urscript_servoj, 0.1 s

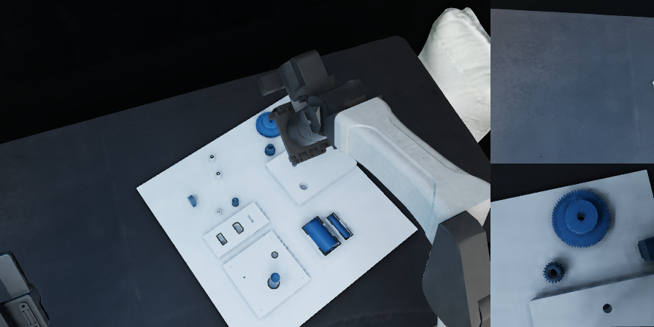R joints 4 117 97 -45 0 1, 449 -221 72, 41 3 -91, 5 -100 -1, 9. L joints 0 71 69 -41 0 -1, 330 251 208, 73 0 -69, 1 -100 2, 74. Camera 148 7 755, 42 -18 -89, -37 -93 1
servoj([0.0651, 2.0419, 1.6854, -0.7931, 0.0001, 0.0169]) # right
rq_move(223) # right
servoj([0.0047, 1.2464, 1.2101, -0.7206, 0.0009, -0.0161]) # left
rq_move(1) # left

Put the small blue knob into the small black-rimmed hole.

servoj([0.1301, 1.8282, 1.3992, -0.6509, -0.0324, -0.0235]) # right
rq_move(255) # right
